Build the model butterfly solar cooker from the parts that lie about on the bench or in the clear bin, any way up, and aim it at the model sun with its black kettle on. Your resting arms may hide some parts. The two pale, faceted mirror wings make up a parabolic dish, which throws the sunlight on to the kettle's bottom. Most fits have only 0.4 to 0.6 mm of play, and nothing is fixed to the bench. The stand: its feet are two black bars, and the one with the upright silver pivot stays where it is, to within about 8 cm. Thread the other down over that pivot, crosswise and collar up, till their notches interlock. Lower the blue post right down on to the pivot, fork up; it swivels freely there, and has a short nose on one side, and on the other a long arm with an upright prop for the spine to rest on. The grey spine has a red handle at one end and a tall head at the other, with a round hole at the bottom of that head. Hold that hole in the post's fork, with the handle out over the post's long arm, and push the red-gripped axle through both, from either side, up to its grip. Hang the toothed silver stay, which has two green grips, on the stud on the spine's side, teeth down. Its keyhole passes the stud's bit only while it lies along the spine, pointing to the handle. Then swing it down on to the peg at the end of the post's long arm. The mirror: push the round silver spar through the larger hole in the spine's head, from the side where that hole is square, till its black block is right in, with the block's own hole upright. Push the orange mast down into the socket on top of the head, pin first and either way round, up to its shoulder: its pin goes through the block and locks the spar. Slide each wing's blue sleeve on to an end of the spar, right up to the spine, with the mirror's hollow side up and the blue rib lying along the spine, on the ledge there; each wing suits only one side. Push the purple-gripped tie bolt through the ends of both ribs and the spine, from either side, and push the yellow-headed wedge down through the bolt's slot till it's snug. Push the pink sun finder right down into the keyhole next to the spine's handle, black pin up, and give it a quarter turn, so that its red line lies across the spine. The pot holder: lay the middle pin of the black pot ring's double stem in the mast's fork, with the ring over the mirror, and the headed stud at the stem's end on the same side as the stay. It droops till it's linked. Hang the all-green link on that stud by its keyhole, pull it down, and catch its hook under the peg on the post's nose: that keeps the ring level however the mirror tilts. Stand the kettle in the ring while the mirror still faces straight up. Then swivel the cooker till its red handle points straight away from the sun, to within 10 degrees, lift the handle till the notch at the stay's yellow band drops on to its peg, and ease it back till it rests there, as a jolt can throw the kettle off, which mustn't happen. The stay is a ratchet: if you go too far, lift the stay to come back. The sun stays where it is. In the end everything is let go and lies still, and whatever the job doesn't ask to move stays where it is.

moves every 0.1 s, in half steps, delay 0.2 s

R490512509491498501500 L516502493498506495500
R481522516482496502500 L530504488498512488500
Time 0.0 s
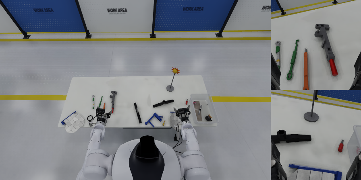C556 R592785397494504600598481506120e596772256 L428789399509510599598514489119e415769258

R466530525476494501460 L547506480496518483500
R460536531471494502460 L557508475495522479500
R454538535469492503460 L565508472496524477500
R453542537466492504460 L567510473494526476500
R471524525480496503469 L540508481495516485500
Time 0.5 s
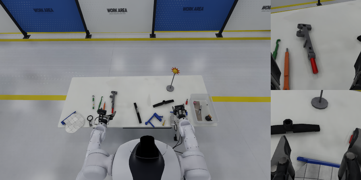C556 R585794402491524597598484513083e597773262 L439790395525510596597500475119e415768257

R471522525480496501483 L537508482497514486500
R462542530469494503495 L557510475495520479500
R468522526480494503500 L540510481495514485500
R470522527480494501500 L539508483497516486500
R463542528469494503500 L556508477495522479500
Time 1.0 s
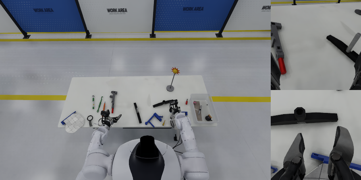C556 R576803408486547587597491521046e595774275 L452792390542508590590483459119e414768256

R471524525480496503500 L538508485497514486500
R479516522487496501500 L533506487496514488500
R478526517482496502500 L543506483496516483500
R476522518482496502500 L543508483497516486500
R487510512491498501500 L523506492498508493500
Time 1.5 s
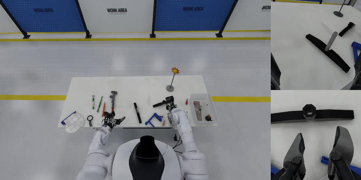C556 R570810413482562576596497526046e592774287 L463793385556503583579469447119e415769258

R491506507496498500500 L517502494498506493500
R492508503494498500500 L523502492497508490500
R491506505 L523504492497508490500
R493504506496500500500 L517502494498506493500
R494506504 L515502495500506494500
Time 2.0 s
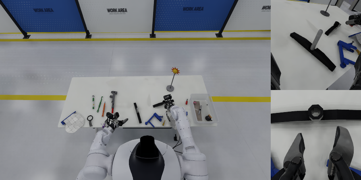C556 R567813416480568571596499528046e590772294 L470794382563500577571462441119e415769259

R497502503 L512502496500504496500
L510502497500504496500
L512502496498504495500
L513502494498504495500
L510502496
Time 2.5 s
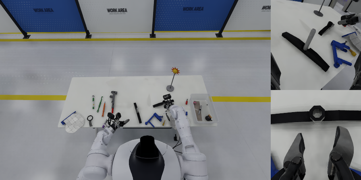C556 R566813416480569569596500528046e589772295 L474794381567498574567458439119e416770260

L504502500
hold
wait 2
R496510509
R493518519
R490526524
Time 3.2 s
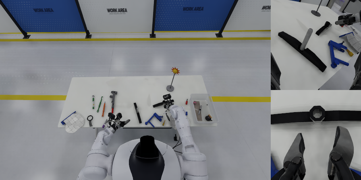C556 R566814416480569569596500528046e589772296 L475794380568497573565457438119e416770261

R491532529
R491532529
R492530527
R494522521
R496518516
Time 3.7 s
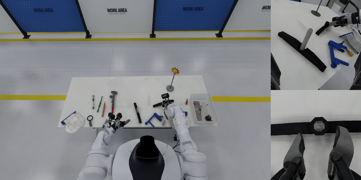C556 R564820423480569570596500528046e586771301 L475794380568497573565457438119e416770261

R499510508
R500506504
hold
hold
R499500502498500499460
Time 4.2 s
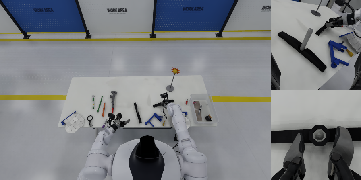C556 R563823426480569569596500528046e584769305 L475794380568497573565457438119e416770261

R499500502498500499460
R500500500500500500467
R500500500500500500471
R500500500500500500471
R500500500500500500471
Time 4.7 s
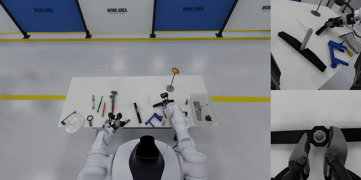C556 R563824426480570569596500528030e584769305 L475794380568497573565457438119e416770261

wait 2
R501494498
R501488496
R501478496
R503468499
R500464500
R500466500
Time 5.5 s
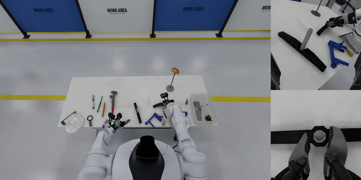C556 R563822425480570568596500528029e584769305 L475794380568497573565457438119e416770261

R501472503
R503478503
R501486503
R501490503
R501494503
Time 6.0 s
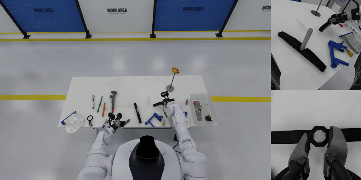C556 R562816424480570568596500528029e585769304 L475794380568497573565457438119e416770261

R501496503
R501496503
R501496503
R502496501
hold
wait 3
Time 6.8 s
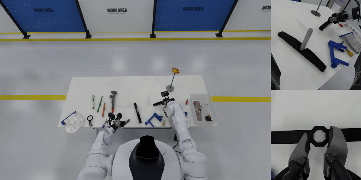C556 R563815425480570569596500528029e585769304 L475794380568497573565457438119e416770261

R484488498492496503490
R470474495484494507490
R447446498481490510490
R433434495476490512490
R422424491476490512490
R420420485476492512490
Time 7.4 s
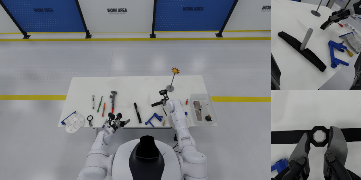C556 R555810422473578557594509532029e583767309 L475794380568497573565457438119e416770261

R416426473484496507490
R414430468491500501490
R421452460500502496490e491504496
R433464463509506493490e503512486
R448478464510506491490
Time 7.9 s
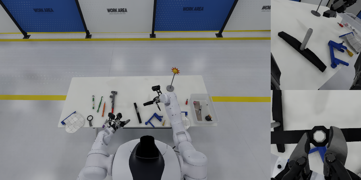C556 R536793415467584543593520531029e575763316 L475794380568497573565457438119e416770261

R441496459514506491490
R436502460522508489490
R441508459516504491490e497520471
R437514469516502493490e495514479
R438520477518504492490
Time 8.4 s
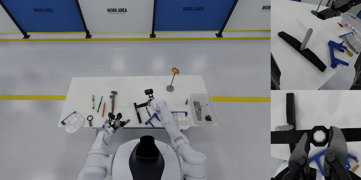C556 R522789407478580556596509525029e573768310 L475794380568497573565457438119e416770261

R434526472516502493490
R442522479512498498490
R451518487507496498490
R464516494505498498490
R470514495
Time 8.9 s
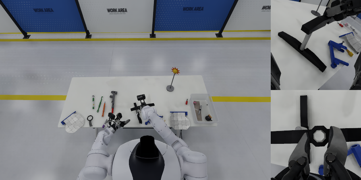C556 R508793402483572567597501523029e569771305 L475794380568497573565457438119e416770261

R476512495503498499490
R483508495
R484508496
R484506498502500501490
R483506500
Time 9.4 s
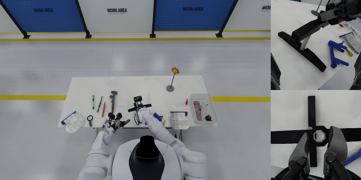C556 R502796401483571568597500524029e566771305 L475794380568497573565457438119e416770261

R484508498502498501490
R486508499
R490506498
R494502498
hold
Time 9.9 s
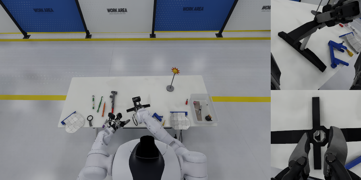C556 R499797401482570569597501525029e564771304 L475794380568497573565457438119e416770261

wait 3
R492502503
R491504507
R489504511501502498490
R494500510
R496498505
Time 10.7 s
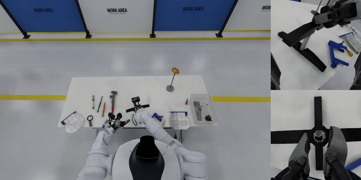C556 R498798401482570569597501525029e563771304 L475794380568497573565457438119e416770261

hold
R501498503
R501498503
R501498503
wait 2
R501504503
R501510503
R500514500
R499516497
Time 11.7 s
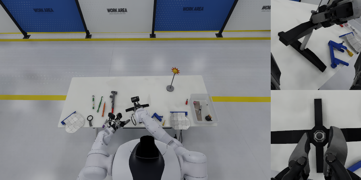C556 R497798402483569570597500524029e562771305 L475794380568497573565457438119e416770261

R499516497
R499518497
R499518497
R500518496
R500518496
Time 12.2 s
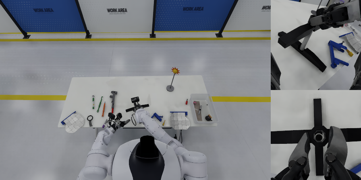C556 R497801403483569570597500524029e562771304 L475794380568497573565457438119e416770261

R500518496
R501518496
R501518498
R499518497
R501518498
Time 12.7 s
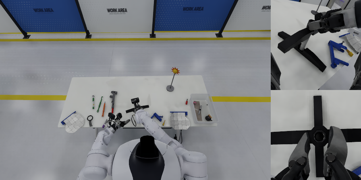C556 R497804403483569570597500524029e562771303 L475794380568497573565457438119e416770261

R501518498
R501518498
R500518496
R500522494
R500500500500500500490
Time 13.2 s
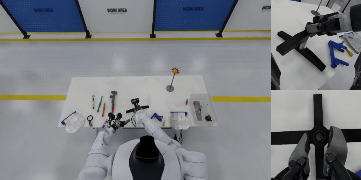C556 R497807403483569571597500524029e561772303 L475794380568497573565457438119e416770261

R500500500
hold
hold
hold
R500498500502500501490
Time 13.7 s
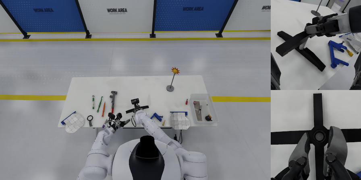C556 R497807403483569571597500524029e561772302 L475794380568497573565457438119e416770261

R500496500504500501490
R501494498506500502490
R501492498
R501496498
hold
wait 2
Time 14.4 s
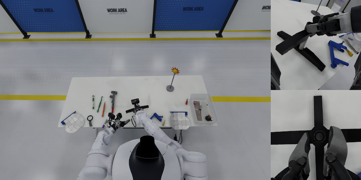C556 R497806403482567572597500524029e562772302 L475794380568497573565457438119e416770261

R500504500
R500510500
R501516498
R501518498
R501516498
R501516498
R500518500
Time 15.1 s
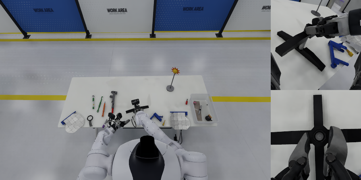C556 R497808404482566573597500524029e561773301 L475794380568497573565457438119e416770261

R500516500
R501510498
R501504498
hold
hold
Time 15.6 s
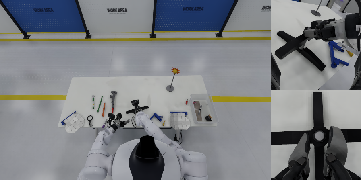C556 R497811403482566573597500524029e561773301 L475794380568497573565457438119e416770261

R500498500
R500492500502502501490
R500492500
R498496499
hold
hold
R500504500
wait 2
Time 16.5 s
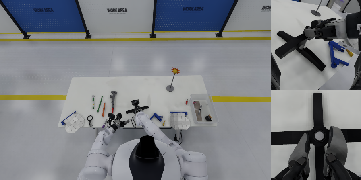C556 R497810403483566573597500523029e561773300 L475794380568497573565457438119e416770261

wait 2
R498496499
R497490501500498500490
R497492501
R499492502
R499494502
